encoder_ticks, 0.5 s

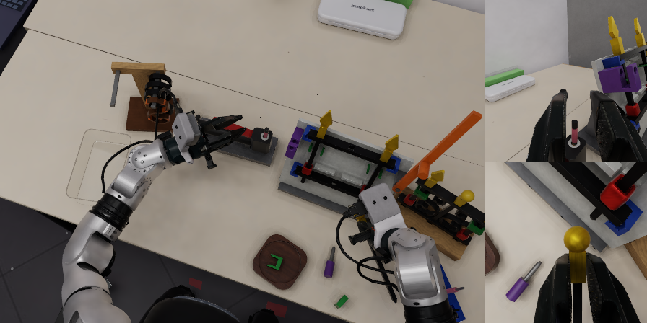R joints -61 -67 32 -4 53 74 31, 329 -183 98, 41 34 -85, 66 -76 1, 13. L joints -40 40 -21 22 -50 -8 -39, 406 88 177, 63 -76 16, -77 -64 -4, 19. Camera 75 -34 922, 34 12 -93, 32 -95 0
1353,1289,2416,1998,2650,2890,2399,13,1587,2503,1808,2296,1478,1961,1607,19

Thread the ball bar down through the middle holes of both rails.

1300,1327,2117,1923,2890,2958,2003,0,1587,2503,1808,2296,1478,1961,1607,19
